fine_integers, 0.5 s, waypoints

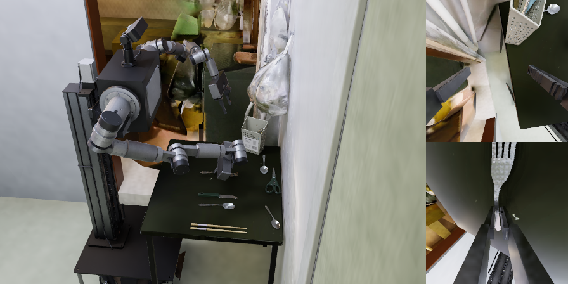R 340 69 28, -34 42 -84, 2 -89 -46, 8. L 367 409 194, 35 -5 -94, -17 -98 -1, 91. Camera 491 -1562 1322, -8 82 -56, 99 10 0
34044,6901,2784,-26347,-1409,4517,845,36720,40876,19442,30622,-2715,5591,9127

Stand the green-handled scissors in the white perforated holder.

34123,6948,2309,-26344,-1416,4487,2396,36729,40879,19447,30619,-2711,5597,9198
